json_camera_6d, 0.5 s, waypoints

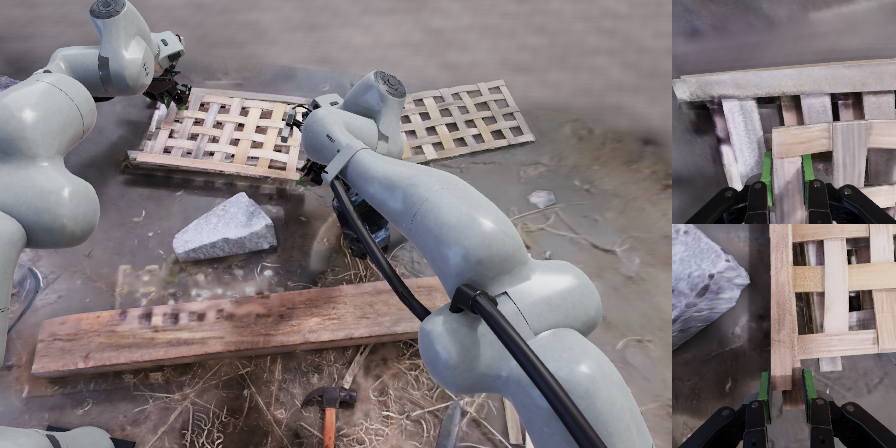R -73 -113 1060, -49 38 78, 14 -85 50, 30. L -414 -305 1184, 4 29 96, 99 13 -8, 26. Camera 950, 0 -47 -88
{"right": {"position": [-0.073, -0.113, 1.060], "rotation": [-0.857, -0.358, -0.369, 0.141, -0.854, 0.501], "gripper": 0.030}, "left": {"position": [-0.414, -0.305, 1.184], "rotation": [0.149, -0.947, 0.283, 0.988, 0.131, -0.082], "gripper": 0.026}}

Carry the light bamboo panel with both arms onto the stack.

{"right": {"position": [-0.073, -0.111, 1.058], "rotation": [-0.858, -0.358, -0.370, 0.142, -0.855, 0.498], "gripper": 0.052}, "left": {"position": [-0.413, -0.305, 1.182], "rotation": [0.149, -0.947, 0.285, 0.988, 0.132, -0.079], "gripper": 0.039}}
